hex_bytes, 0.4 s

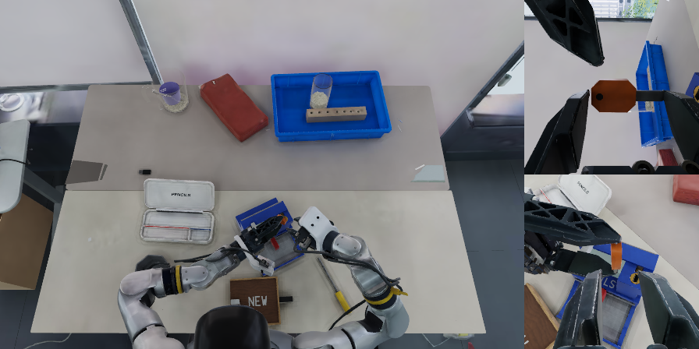R 72 831 250, -67 54 51, 61 0 79, 24. L 41 858 262, 82 0 57, 1 100 -1, 53. Camera 1039, 0 91 42, 100 0 0

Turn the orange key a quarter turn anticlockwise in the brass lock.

7ED7FD8BA8087FB7E2B598008008008008008007E7
